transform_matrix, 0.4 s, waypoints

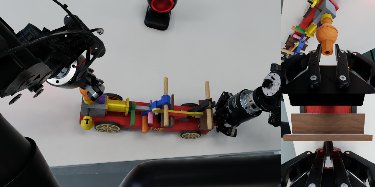R 294 -182 35, 3 26 -97, 99 -12 0, 8. L 344 167 219, 29 -41 -86, 82 57 0, 33. Camera 3 197 883, 41 -18 -89, -9 -98 16
right matrix: 0.112 0.993 0.028 0.294 0.960 -0.115 0.255 -0.182 0.257 -0.001 -0.966 0.035; gripper: 0.008
left matrix: -0.495 0.818 0.292 0.344 0.709 0.575 -0.409 0.167 -0.503 0.004 -0.865 0.219; gripper: 0.033

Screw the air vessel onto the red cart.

right matrix: 0.111 0.993 0.029 0.294 0.960 -0.114 0.255 -0.182 0.257 0.000 -0.966 0.035; gripper: 0.000
left matrix: -0.863 0.101 0.495 0.343 0.087 0.995 -0.050 0.172 -0.497 0.000 -0.867 0.221; gripper: 0.035
